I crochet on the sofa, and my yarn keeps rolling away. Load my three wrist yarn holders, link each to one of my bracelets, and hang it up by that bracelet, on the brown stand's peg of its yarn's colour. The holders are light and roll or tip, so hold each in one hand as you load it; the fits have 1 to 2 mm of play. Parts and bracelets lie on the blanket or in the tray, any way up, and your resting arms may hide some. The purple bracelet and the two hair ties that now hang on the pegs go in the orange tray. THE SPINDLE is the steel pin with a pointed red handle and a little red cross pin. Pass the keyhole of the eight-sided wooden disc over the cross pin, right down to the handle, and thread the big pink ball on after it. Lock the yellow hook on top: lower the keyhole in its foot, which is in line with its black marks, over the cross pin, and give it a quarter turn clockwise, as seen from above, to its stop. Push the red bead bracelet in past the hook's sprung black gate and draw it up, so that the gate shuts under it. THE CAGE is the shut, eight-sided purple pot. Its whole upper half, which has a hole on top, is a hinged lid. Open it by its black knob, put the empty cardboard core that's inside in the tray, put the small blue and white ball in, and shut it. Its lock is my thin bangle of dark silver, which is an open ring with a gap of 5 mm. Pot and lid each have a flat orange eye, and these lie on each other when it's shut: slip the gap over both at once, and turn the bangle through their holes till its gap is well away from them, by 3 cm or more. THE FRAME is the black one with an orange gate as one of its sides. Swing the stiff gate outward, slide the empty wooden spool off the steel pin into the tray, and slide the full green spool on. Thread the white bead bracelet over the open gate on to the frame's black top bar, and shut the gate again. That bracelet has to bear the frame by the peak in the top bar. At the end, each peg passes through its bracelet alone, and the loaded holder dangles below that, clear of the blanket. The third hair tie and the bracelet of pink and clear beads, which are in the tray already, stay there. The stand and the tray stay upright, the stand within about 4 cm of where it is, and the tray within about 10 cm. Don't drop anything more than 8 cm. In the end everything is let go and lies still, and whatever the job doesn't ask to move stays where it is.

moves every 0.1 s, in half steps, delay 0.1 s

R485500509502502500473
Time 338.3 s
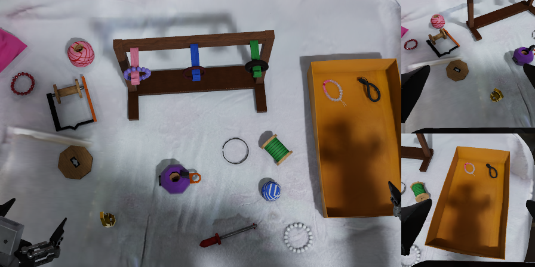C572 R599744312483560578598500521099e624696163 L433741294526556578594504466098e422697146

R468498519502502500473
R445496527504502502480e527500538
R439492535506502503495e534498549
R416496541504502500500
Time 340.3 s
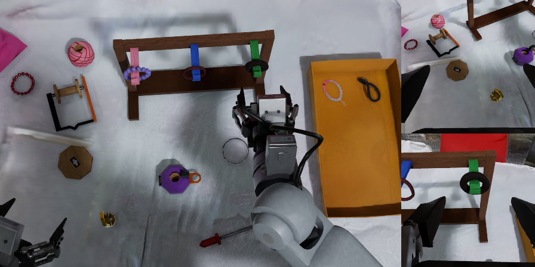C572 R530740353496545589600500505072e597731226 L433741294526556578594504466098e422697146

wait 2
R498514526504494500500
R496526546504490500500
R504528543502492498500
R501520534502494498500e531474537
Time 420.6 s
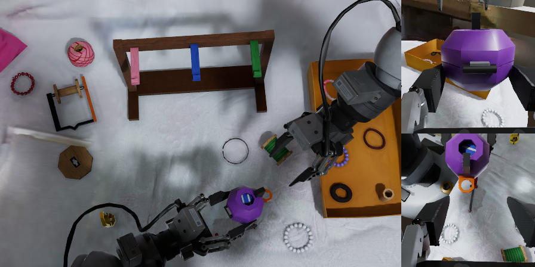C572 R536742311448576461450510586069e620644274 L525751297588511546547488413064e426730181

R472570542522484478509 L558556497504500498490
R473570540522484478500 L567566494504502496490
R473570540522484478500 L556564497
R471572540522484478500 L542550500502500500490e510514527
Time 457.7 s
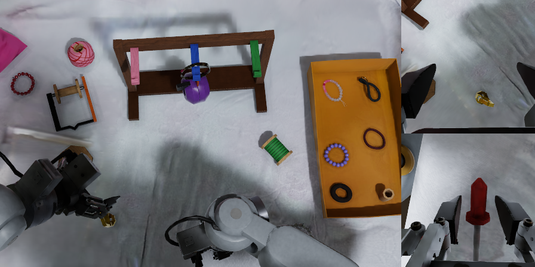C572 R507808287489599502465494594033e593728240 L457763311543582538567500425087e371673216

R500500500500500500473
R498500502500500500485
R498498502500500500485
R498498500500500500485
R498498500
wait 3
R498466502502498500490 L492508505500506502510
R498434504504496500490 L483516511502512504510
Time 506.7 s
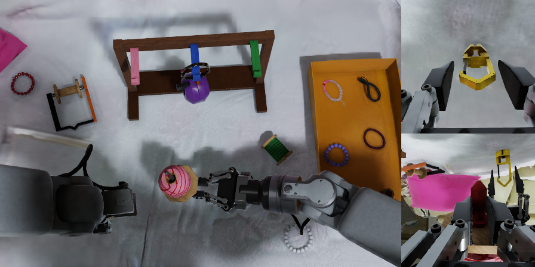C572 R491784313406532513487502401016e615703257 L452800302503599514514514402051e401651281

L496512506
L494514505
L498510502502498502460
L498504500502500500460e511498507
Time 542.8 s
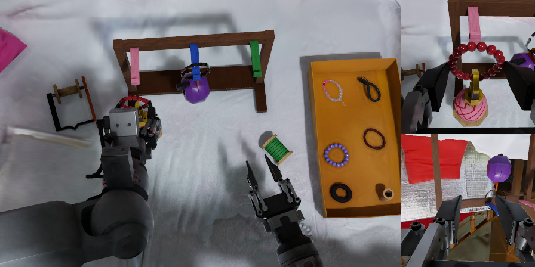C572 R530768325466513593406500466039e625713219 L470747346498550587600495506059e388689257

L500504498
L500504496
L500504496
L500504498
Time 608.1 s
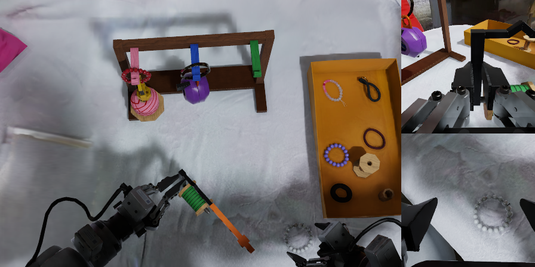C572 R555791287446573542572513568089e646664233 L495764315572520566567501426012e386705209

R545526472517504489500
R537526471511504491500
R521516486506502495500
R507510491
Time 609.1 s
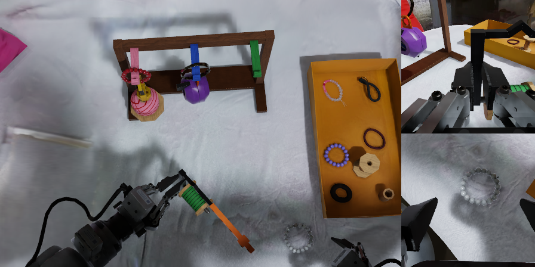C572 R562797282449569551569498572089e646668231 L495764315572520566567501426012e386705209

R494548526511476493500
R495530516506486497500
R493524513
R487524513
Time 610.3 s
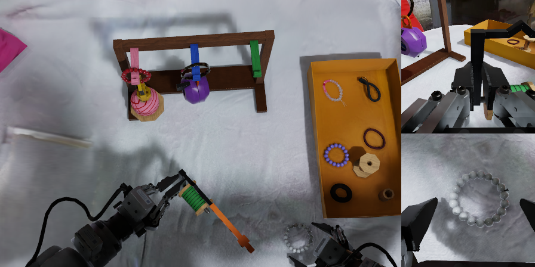C572 R556810290444567548558491581089e640679243 L495764315572520566567501426012e386705209

R498506504500500500460
R500502502500500500460
R502502502500500500460
R500502500498500500460
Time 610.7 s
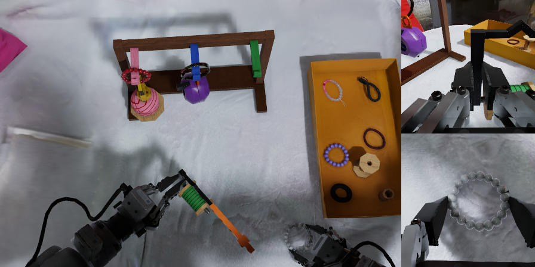C572 R556811291444567548558490581065e639680243 L495764315572520566567501426012e386705209

R500502500498500500460
R500500500500500500460
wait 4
R500488498
R498474498
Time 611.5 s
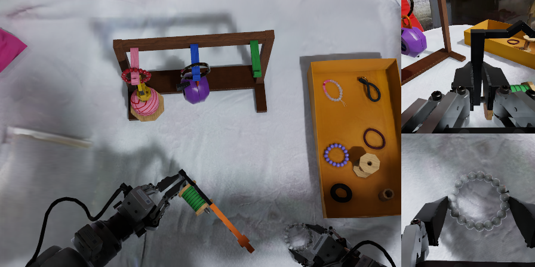C572 R556810291444568548558491581065e639679243 L495764315572520566567501426012e386705209

R496456500502498500490
R494448499504496500490
R488450495512486499490
R483456489520478498490
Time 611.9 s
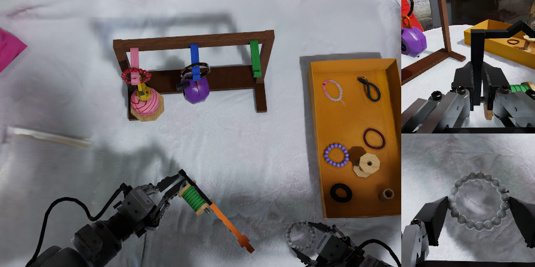C572 R556802291443566549556487582065e642675240 L495764315572520566567501426012e386705209

R485462487524474496490e512490477
R485464487526474496490e510492477
R487462491526474498490
R487462489526474498490
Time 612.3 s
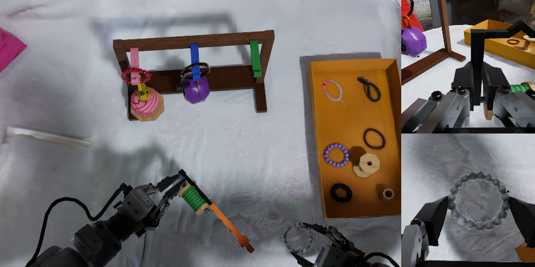C572 R552794289435559548539471587065e644672236 L495764315572520566567501426012e386705209

R493464491526474496490
R491464489526472496490
R493462493526474496490
R495462494526474496490
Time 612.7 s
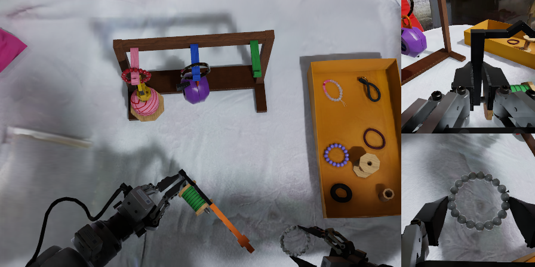C572 R550787286427551545520453586065e645669234 L495764315572520566567501426012e386705209

R493462491526474496490
R493462491528474496490
R493462491528474496490
R495462494526474496490e508490477
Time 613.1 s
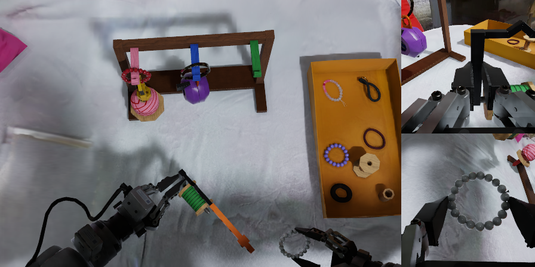C572 R548779284420545540502436577065e647667231 L495764315572520566567501426012e386705209

R494460496526472496490e508490477
R492460495526474496490
R492460495528474496490
R490458495528474496490
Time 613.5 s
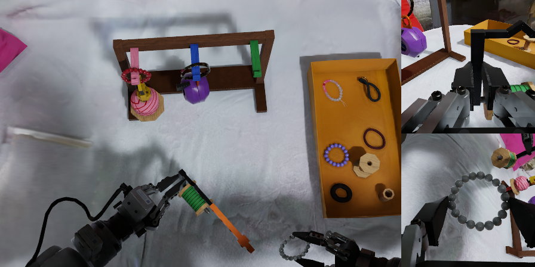C572 R547772281414541531485423561065e648664228 L495764315572520566567501426012e386705209

R490458495528474496490
R489458493528472498490
R487460493526472498490
R486462495526474496490
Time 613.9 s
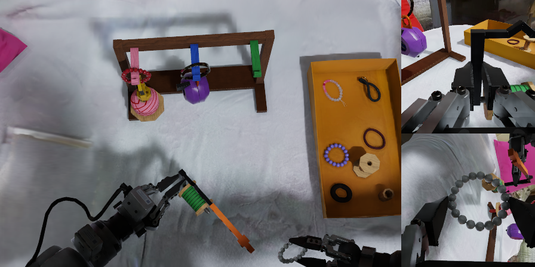C572 R545765278410538520472413540065e649662226 L495764315572520566567501426012e386705209

R482460494528474496490
R480462494528472496490
R476466494528472498490
R472468494528474498490
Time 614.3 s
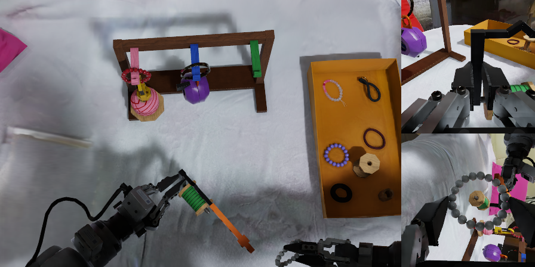C572 R542758276408538509464408516065e649660226 L495764315572520566567501426012e386705209

R467476491528474496490
R463480491528472496490
R462488493526472498490
R462494495526474498490
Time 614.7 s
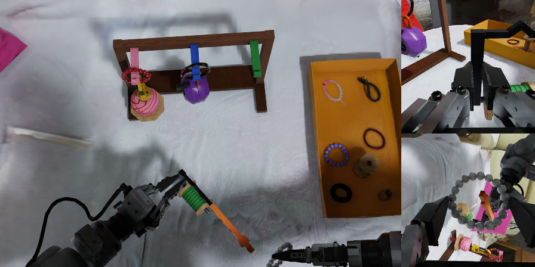C572 R536755274408540499460409490065e648660229 L495764315572520566567501426012e386705209

R466500497524476498490
R470502497520480498490
R478502500516484497490
R484502499512488499490
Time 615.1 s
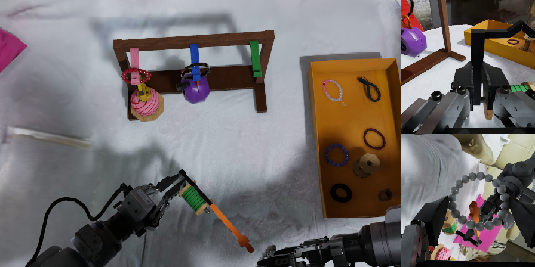C572 R530755273410542490462413470065e646661235 L495764315572520566567501426012e386705209

R490500501506494501490
R496498502
hold
hold
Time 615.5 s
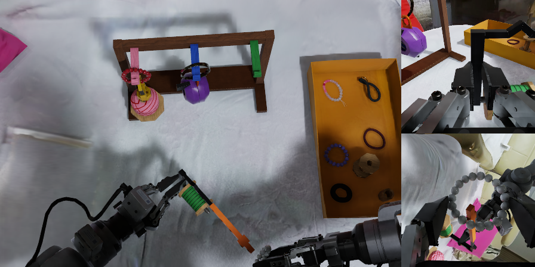C572 R528756272410543488463414465065e645662238 L495764315572520566567501426012e386705209

R484498527502500502490
R468496551504500504490
R457494563
R459496561
R473498540
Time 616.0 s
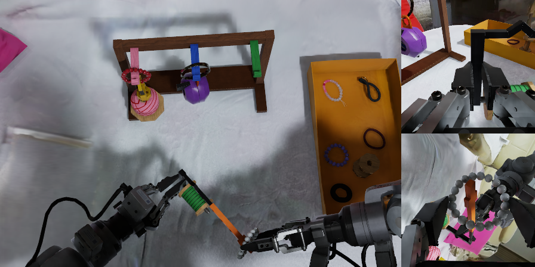C572 R521755281410541489465413464065e642664246 L495764315572520566567501426012e386705209

R472500542
R462502549
R469498539
R469500539
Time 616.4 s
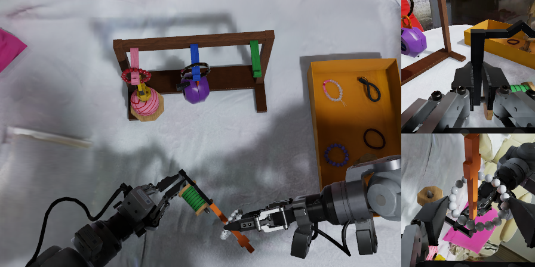C572 R514754289410541489465413464065e637666254 L495764315572520566567501426012e386705209

R464502545
R467498539
R475506532
R476510528
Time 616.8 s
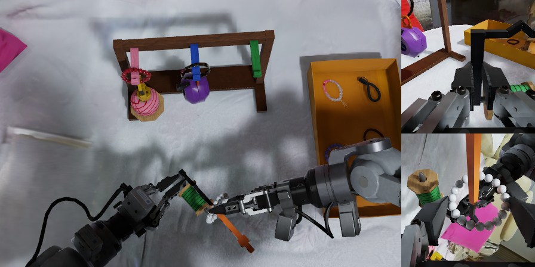C572 R508754297410541489465414464065e632668260 L495764315572520566567501426012e386705209

R476510524
R482510521
R487508517
R489510511
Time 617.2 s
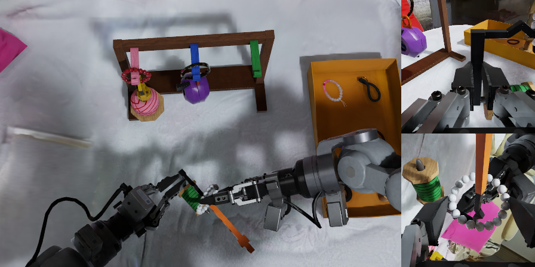C572 R504756301410541489465414464065e628670265 L495764315572520566567501426012e386705209

R493514507
R494514505
R494514505
R492514503
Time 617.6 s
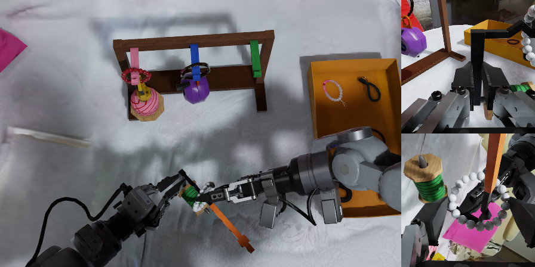C572 R502758302410542489465414464065e626671266 L495764315572520566567501426012e386705209

R494510503
R498504502
hold
R500500500500500500514
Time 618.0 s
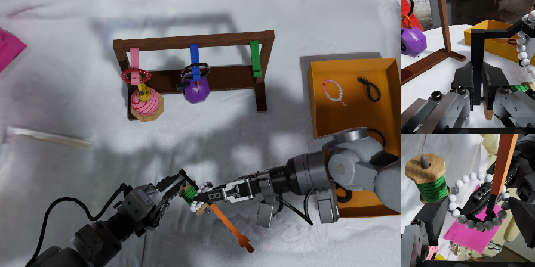C572 R501759302410542489465414464065e625672267 L495764315572520566567501426012e386705209

R500500500500500500512
R500500500500500500510
hold
hold
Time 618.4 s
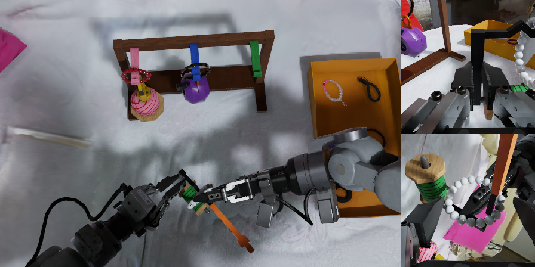C572 R501759302410542489465414464076e625672267 L495764315572520566567501426012e386705209

hold
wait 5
R528488504
R556476507
R579472513506500495460
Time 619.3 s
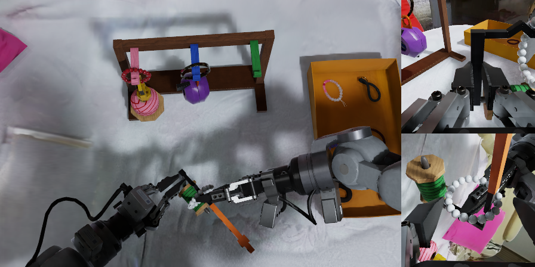C572 R504758303410541488465414464076e627671266 L495764315572520566567501426012e386705209

R586470507511496491460
R582476503517492485461
R578484501524490480480
R573488496526490478491 L505500506496496502490
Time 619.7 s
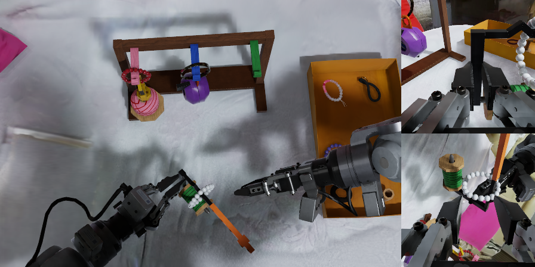C572 R522754304414550490460421454033e635662258 L495764315572520566567501426012e386706209

R572488498526490478500 L511500511494494505490
R573488496526488478500 L523494518491492507490
R574486498526488478500 L526492520489490507490
R572488498524490478500 L536490525487488509490
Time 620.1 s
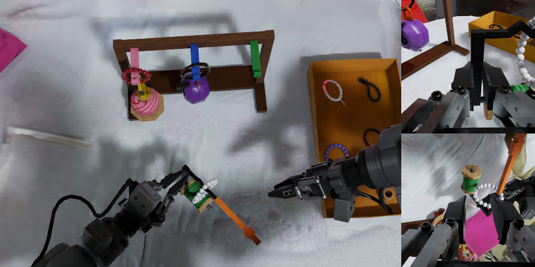C572 R537752304424565494453439437027e641655249 L497765317568528568571500430012e387708210

R568488498524490480500 L539494531483484513490
R558488497522490482500 L543488534483484513490
R552488496519492484500 L543488532485486511490
R538492497515494489500 L538490529487488511490
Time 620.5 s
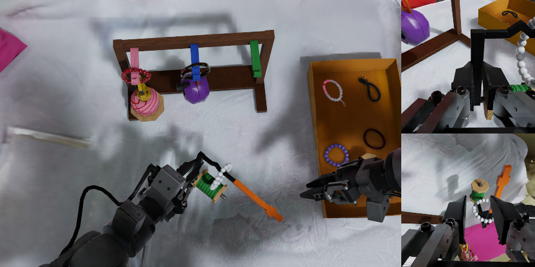C572 R551750304435576501450457425027e645650239 L504766324556543571579499438012e394716214

R530494497511496491500 L532492525487488511490
R514496497506498495500 L524492520489490507490
R504496498e500486500 L523494516494494503490
Re497486508 L511498509
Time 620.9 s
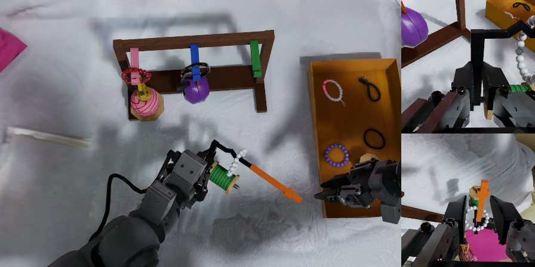C572 R556749304439579504449465421027e647649234 L509765328547552571583500445012e403724219

L504500504
L498504502
L498504502
hold
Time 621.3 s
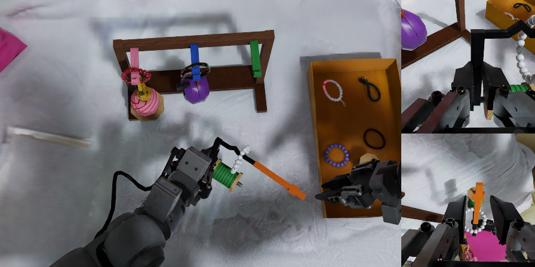C572 R557749303439579504449465421027e647647234 L510765329547553571584500445012e405726220

hold
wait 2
R486516501498500502500
R476528500
R480534498
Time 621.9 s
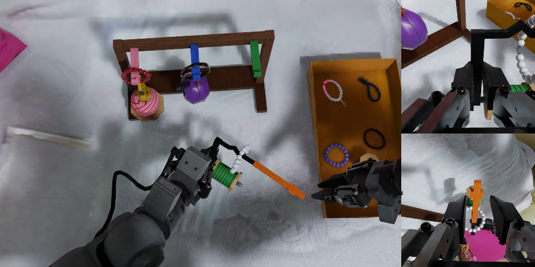C572 R554751304438579504450465421027e646647236 L510765329546553571584500445012e405726220

R486528499496500500500
R490520499
R492516501
R492516501
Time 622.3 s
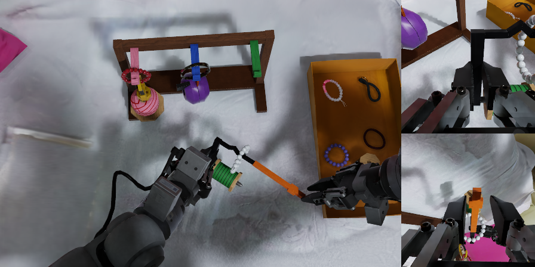C572 R551755303438579503450463421027e645648241 L510765329546553571584500445012e405726220

R492514501
R494514501
R494512503
R496510502e493494513
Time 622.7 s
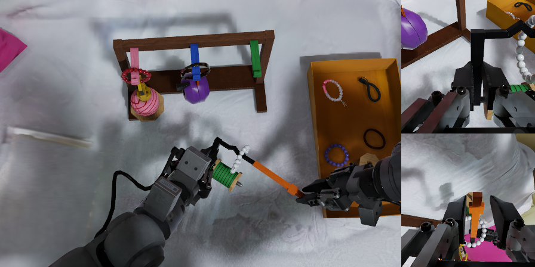C572 R549758303438579502450463421027e644649243 L510765329546553571584500445012e405726220

R498506502500502502494e495492510
R504504502500500500494
R506502503500500498488
R504500502500500500488
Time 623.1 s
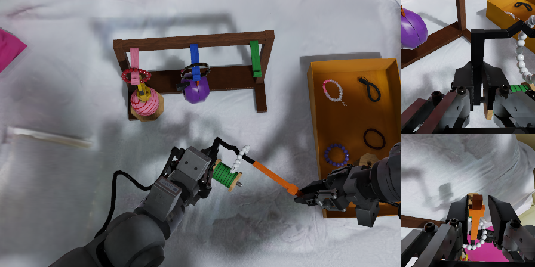C572 R548759303438578503450463422021e643648245 L510765329546553571584500445012e405726220

R502502500500500500489
R502502500500500500491
R504502500500500500493
R502502500500500500494
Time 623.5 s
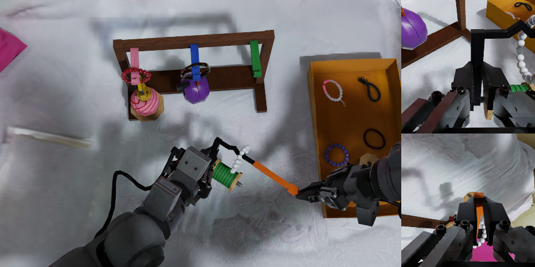C572 R548759304438578503450463422010e643648245 L510765329546553571584500445012e405726220

R502502500498500500495
R502502500498500500495
R502502500500500500504
hold
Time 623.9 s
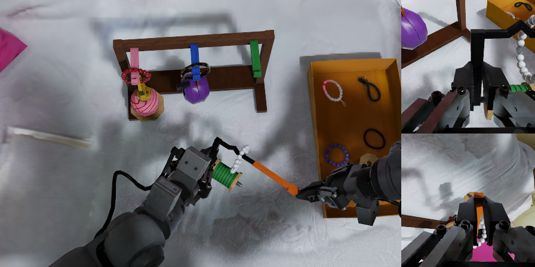C572 R548759304438578502450463422009e643648245 L510765329546553571584500445012e405726220

hold
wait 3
R492526495505506508500
R481548490512510519500
R473562486514512523500 L504498496
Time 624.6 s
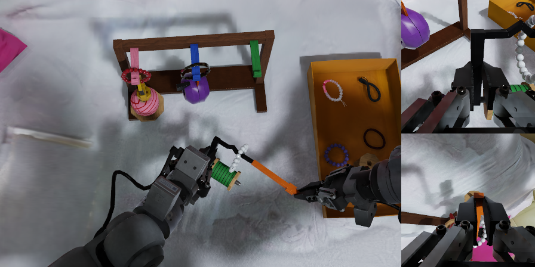C572 R547761304434575507450464421010e643650245 L509765329545553571584501446012e405726220

R467560487512512523500 L508496497
R460554497512512523500 L506496497
R456552502512512523500 L506496497
R449544510514512525500 L506494497
